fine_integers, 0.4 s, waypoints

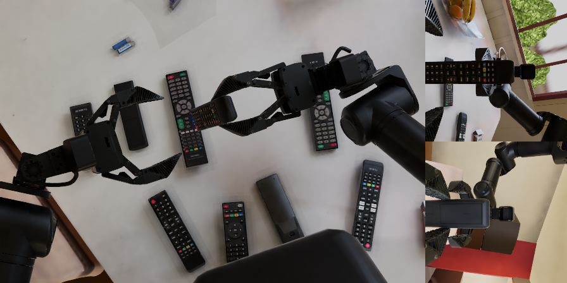R 358 -31 303, -7 98 19, 98 3 19, 40. L 362 32 284, 9 -96 -28, -98 -3 -19, 95. Camera 166 35 1224, 16 -5 -99, -28 -96 0
35845,-3070,30310,-9345,-12166,-13925,4045,36227,3172,28412,13755,-15417,12407,9460

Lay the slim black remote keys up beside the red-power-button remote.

35830,-3070,30298,-9328,-12157,-13932,0,36395,-659,27240,13599,-15259,12488,6193
